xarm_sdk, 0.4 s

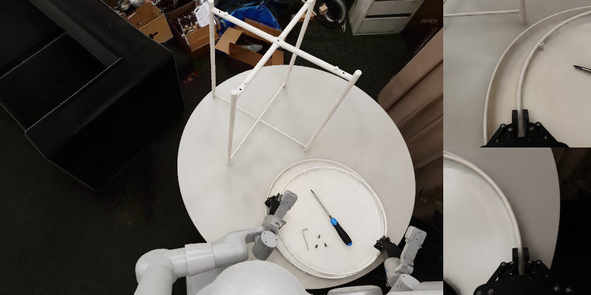R 153 -543 57, 57 -39 -72, -52 -85 6, 6. L 356 -205 16, 71 -43 -55, -56 -83 -7, 7. Camera 128 49 1113, 39 -4 -92, -11 -99 0
right.set_servo_cartesian([152.5, -542.6, 57.0, 175.5, -43.7, -28.0])
right.set_gripper_position(77)
left.set_servo_cartesian([356.1, -205.0, 16.0, -172.6, -56.0, -40.2])
left.set_gripper_position(82)

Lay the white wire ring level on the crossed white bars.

right.set_servo_cartesian([151.5, -541.7, 56.0, 175.2, -52.5, -27.2])
right.set_gripper_position(0)
left.set_servo_cartesian([356.1, -205.0, 16.1, -172.2, -55.9, -40.5])
left.set_gripper_position(0)
